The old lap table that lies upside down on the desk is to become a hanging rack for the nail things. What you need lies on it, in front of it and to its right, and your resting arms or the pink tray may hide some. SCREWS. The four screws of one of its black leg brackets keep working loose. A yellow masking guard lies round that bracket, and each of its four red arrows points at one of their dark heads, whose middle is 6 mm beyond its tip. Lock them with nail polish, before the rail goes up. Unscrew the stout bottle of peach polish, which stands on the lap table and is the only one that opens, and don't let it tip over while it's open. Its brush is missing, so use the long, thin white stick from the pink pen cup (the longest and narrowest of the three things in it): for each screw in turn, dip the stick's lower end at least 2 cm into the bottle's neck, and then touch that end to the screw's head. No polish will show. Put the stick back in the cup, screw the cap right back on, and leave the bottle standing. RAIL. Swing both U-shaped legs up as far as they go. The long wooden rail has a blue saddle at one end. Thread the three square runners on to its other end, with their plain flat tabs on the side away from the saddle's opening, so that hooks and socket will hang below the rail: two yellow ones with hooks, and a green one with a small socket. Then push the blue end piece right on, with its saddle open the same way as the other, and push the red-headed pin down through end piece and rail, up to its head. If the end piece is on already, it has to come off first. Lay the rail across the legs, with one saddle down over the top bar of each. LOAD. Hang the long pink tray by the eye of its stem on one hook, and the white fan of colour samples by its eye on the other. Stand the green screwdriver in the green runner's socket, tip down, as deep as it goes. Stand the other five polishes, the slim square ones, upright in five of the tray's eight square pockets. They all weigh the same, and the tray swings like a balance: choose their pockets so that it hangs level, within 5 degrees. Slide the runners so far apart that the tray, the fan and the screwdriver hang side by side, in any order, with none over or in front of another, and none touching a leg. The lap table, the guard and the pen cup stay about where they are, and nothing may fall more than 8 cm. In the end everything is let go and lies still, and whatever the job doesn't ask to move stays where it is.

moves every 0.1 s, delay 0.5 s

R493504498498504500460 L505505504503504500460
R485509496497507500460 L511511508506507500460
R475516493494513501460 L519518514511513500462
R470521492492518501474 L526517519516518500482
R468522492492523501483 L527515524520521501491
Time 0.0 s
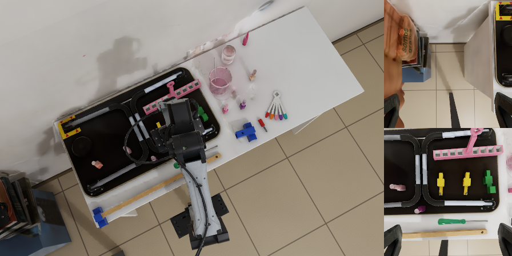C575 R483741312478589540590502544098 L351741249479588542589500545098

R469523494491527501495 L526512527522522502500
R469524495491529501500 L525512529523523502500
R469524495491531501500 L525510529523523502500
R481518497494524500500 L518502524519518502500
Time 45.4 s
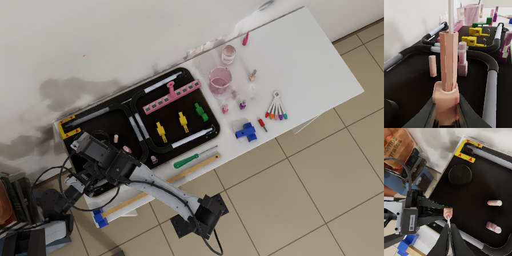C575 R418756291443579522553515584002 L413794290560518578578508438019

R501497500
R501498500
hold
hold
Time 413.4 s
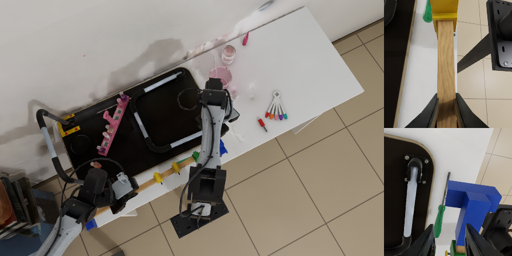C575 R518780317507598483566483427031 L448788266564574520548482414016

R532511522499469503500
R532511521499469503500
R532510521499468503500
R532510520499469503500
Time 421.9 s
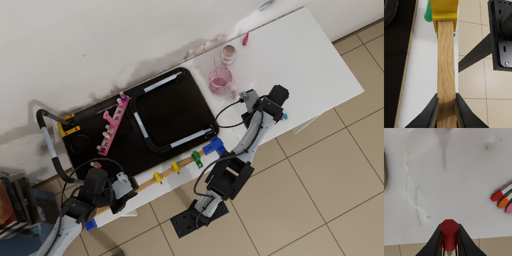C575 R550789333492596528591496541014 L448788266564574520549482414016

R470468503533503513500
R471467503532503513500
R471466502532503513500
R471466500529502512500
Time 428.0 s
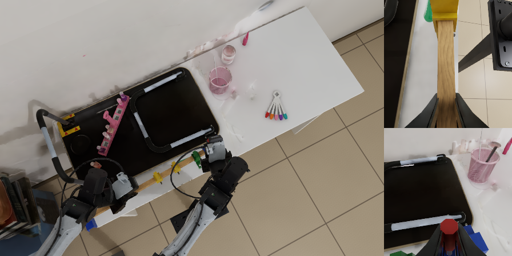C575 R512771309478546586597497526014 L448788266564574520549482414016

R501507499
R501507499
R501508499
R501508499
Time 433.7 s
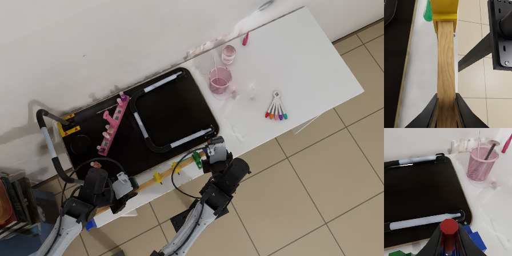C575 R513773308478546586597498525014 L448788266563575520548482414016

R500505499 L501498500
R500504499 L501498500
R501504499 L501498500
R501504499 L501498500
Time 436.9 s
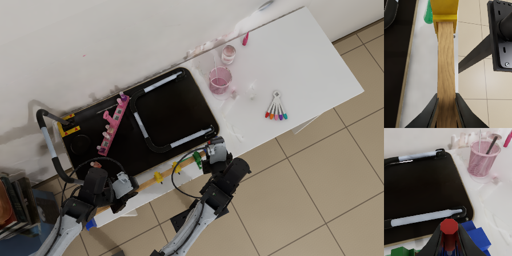C575 R513772308478549584597500525014 L448787267565573521547483414016

R500485505505499498500 L498505498
R500488504504499498500 L497504498
R500495502504499499500 L497504498
R500499501503499499500 L498504499
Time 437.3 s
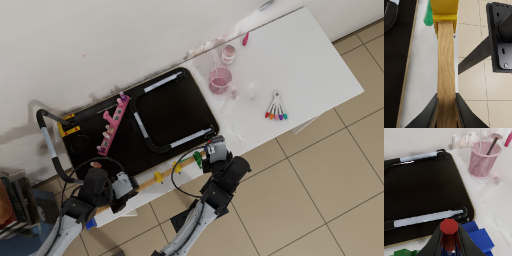C575 R513772308478550584597501524014 L448787267565573521547483414016

R501501501503499499500 L498503500
R500504500 L498503500
R500507499 L499502500
R500506499
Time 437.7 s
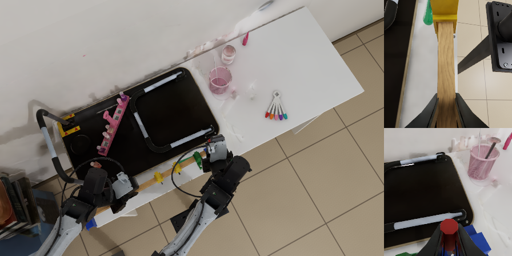C575 R513770308478549585597501524014 L448788266564574520548482414016

R500504500
R500501500503499498500
R499501500503499499500
hold
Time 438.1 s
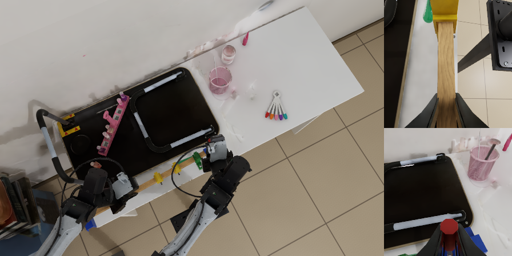C575 R513771308478548585597501525014 L448788266564574520548482414016

hold
hold
hold
hold
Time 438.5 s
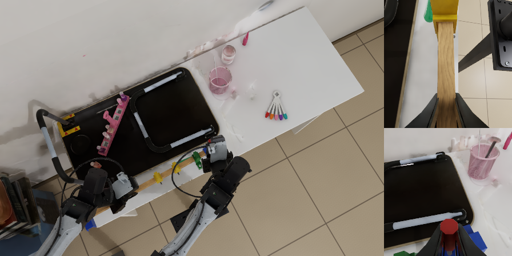C575 R513771308478548585597500524014 L448788267563575520548482414016

hold
hold
hold
hold
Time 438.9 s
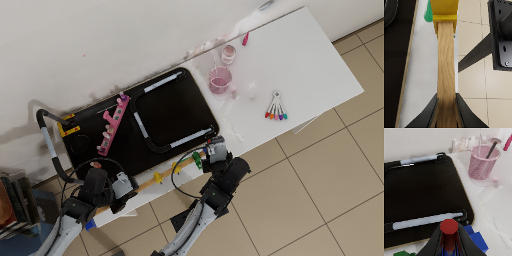C575 R513772308478547586597500525014 L448788267563575520548482414016

R500502500
R500504501
R500506501499500501500
R499505502
R500505501
R500505501
R501506500
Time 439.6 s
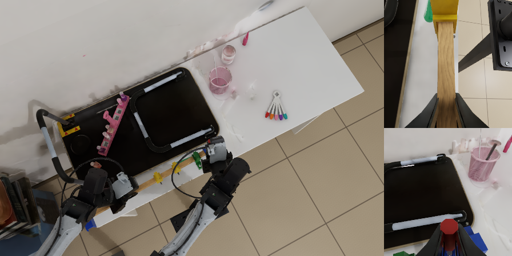C575 R513772308478546586597500525014 L448788267563575520548482414016

R501505500
R501507499
R501508499
R501509498
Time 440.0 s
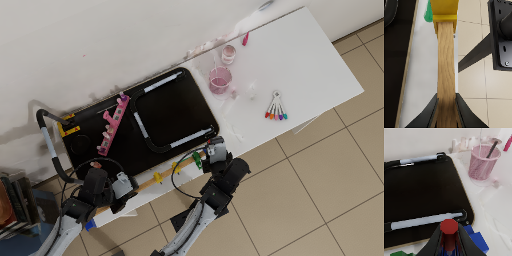C575 R513774308478546586597500525014 L448788267563575520548482414016

R501506498
R501504499
R501502499
R500502499
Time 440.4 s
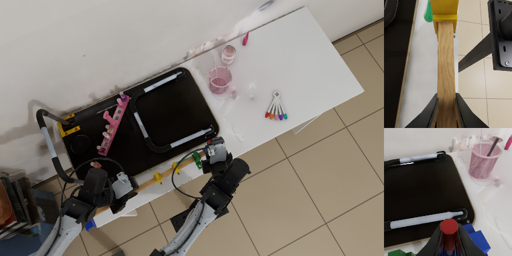C575 R513776308477546586597500526014 L448788266563575520548482414016

R500502499
R500502499
R500502499
R500502499
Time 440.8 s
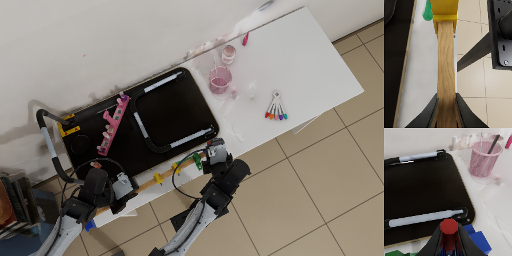C575 R513776308477546586597500526014 L448788266563575520548482414016

R500502499
R500502499
R500502500
R500502500
R500502500
R500497500
R500492501
R500486502
R501481504
R500478504
R499478504 L499501499
R499483504 L498502498
R499488503 L498502498
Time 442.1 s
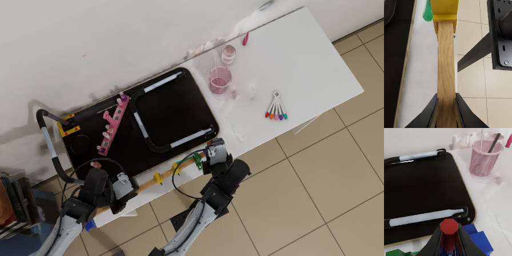C575 R513775308478547585597500525014 L448788266564574520548482414016

R499492503 L498502498
R499492503 L498502498
R499491503 L498502498
R500491503 L498502498
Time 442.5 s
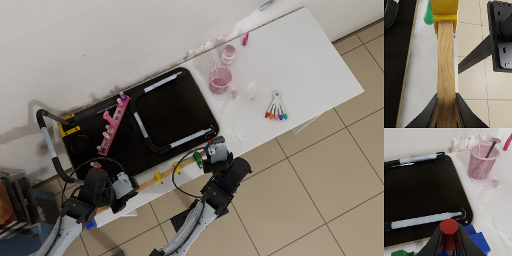C575 R513771308478547585597500525014 L448788267564574521548483414016

R501494502 L499502499
R501499501
R500503500
R501506500
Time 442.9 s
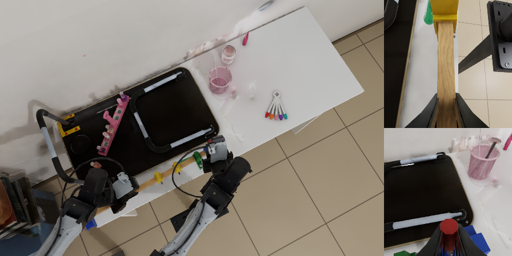C575 R513771308478548585597501525014 L448788267564574521548483414016

R501508499
R501510499
R500508499
R501504500
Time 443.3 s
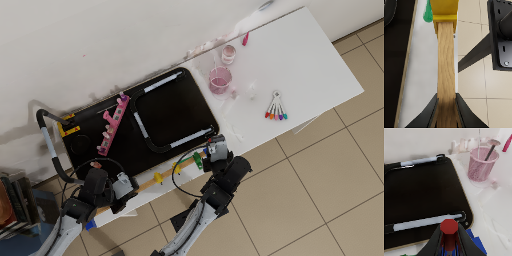C575 R513770309478547585597501525014 L448788266563575520548482414016

R501502500
hold
hold
hold
hold
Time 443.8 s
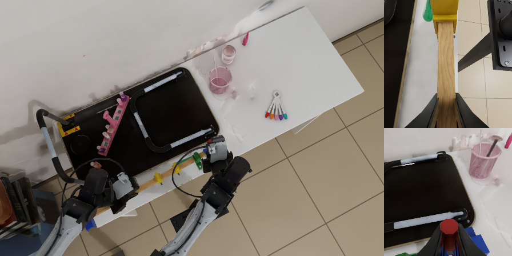C575 R513772308477548585597502525014 L448788266563575520548482414016

hold
hold
hold
hold
hold
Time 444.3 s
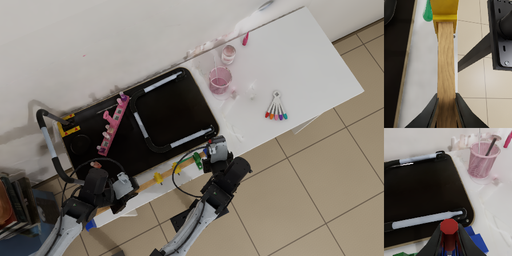C575 R513773308478547585597502524014 L448788266563575520548482414016

hold
R501502499
R501504498
R502505497
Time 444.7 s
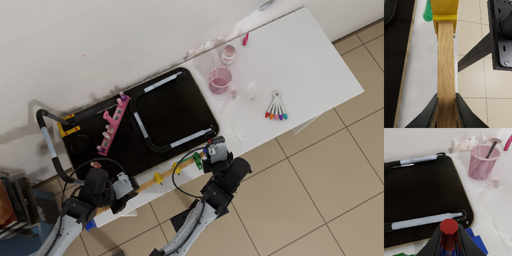C575 R513773308477546586597500525014 L448788266563575520548482414016

R501506496499501501500
R500505497
R499505497
R499505498
R499506498
R499508499
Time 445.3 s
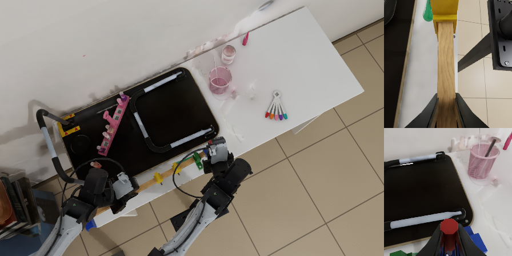C575 R514774308478546586597500524014 L448788266563575520548482414016

R499508499
R499508499
R500506499 L501497501
R501504499 L501497501
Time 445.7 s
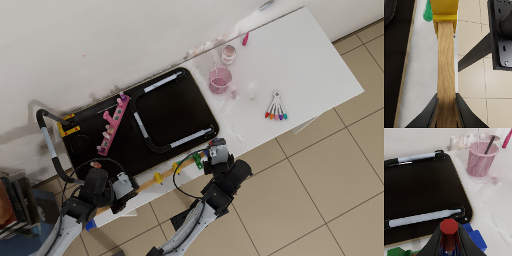C575 R514775307478547586597501524014 L448788266563575520548482414016

R501503499 L501497501
R501503499 L501497501
R500503499 L501497501
R500503499 L501497501
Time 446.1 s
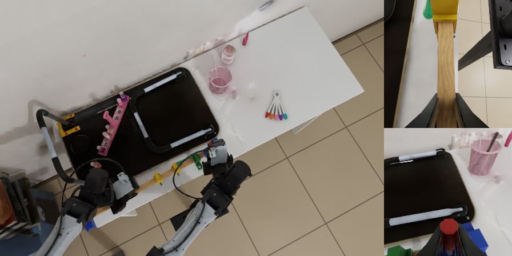C575 R513777307477546586597501525014 L448789266562576519549482415016

R500503499 L501497501
R500503499 L501497501
R500503499 L501497501
R500503499 L501497501
R500503499 L501497501
R500503499 L502497501
R501503500 L502497501
R501502500 L502497501
L502497501
L502497501
L502497501
L501497501
L501497501
R499495501 L501497501
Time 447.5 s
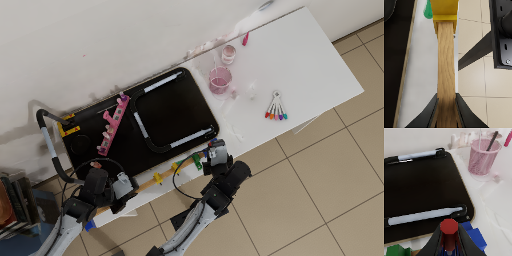C575 R514777307478546586597501524014 L447789266562576520549482415016

R499490502 L501497501
R498485503 L501498501
R498480505 L501498501
R497477505
R497476505502498501500
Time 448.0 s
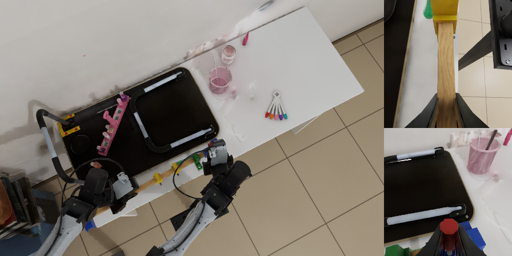C575 R514778307479547586597501524014 L447789266563576519549482415016

R497481504 L499502497
R497485503 L498503496
R497488503503498500500 L497505495
R497487503503498499500 L497505495
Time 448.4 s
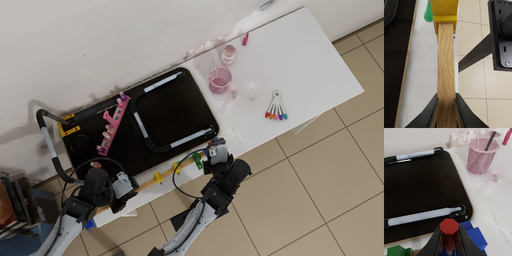C575 R514775308479548585597501523014 L448788267564574521548482414016

R497487503503498499500 L497505496
R498487503504498499500 L497505496
R499491502503499499500 L498505496
R499497501 L498505497
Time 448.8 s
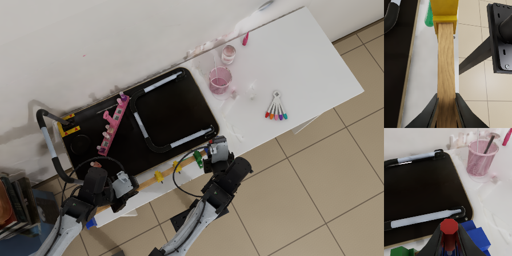C575 R514773308479549584597502523014 L449787268565573521548483414016

R499500500 L498505497
R499502500 L498504498
R499504499 L498504499
R500507499 L498503500
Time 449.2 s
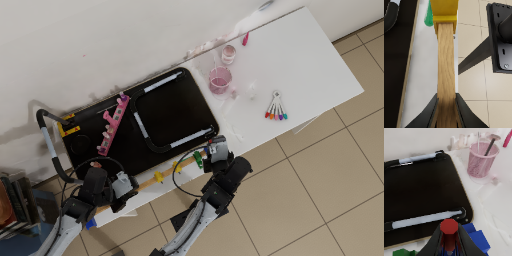C575 R514772308478549585597502524014 L448787267565573521548482414016

R500506499 L499503500
R499503500503499499500 L499502499
R500500501504499499500 L500502499
R500500501504499499500 L500502499
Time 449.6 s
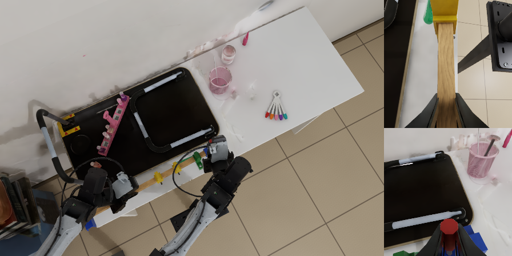C575 R514772308478549585597502524014 L448788267564574520548482414016

R500500501503499499500 L500502499
R500500500503499500500 L500502499
L500502499
hold
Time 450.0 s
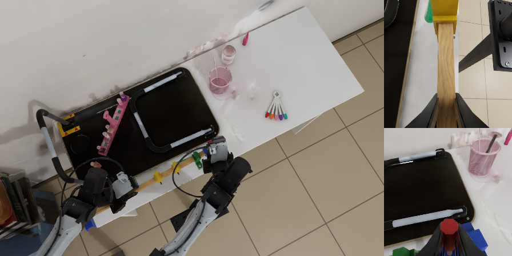C575 R513774308478549584597502524014 L448788267563575521549482414016

hold
hold
hold
hold
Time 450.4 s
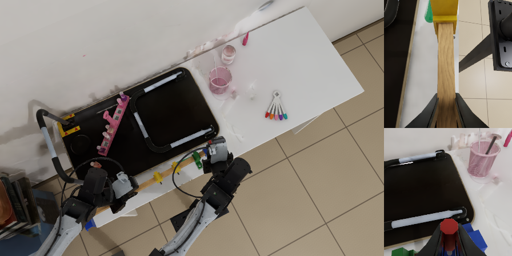C575 R514774308478547585597502524014 L448788267563575520549482414016

hold
R499502500
R497503499
R496504499
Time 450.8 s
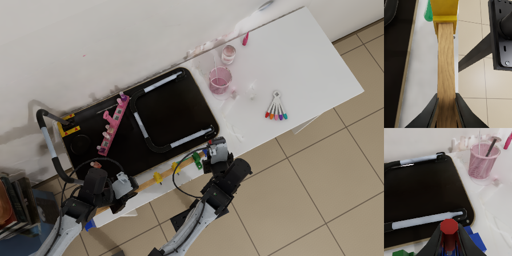C575 R513773308477546586597502525014 L448788266563575520549482414016

R496504499499500501500
R498505500
R499506500
R500506500
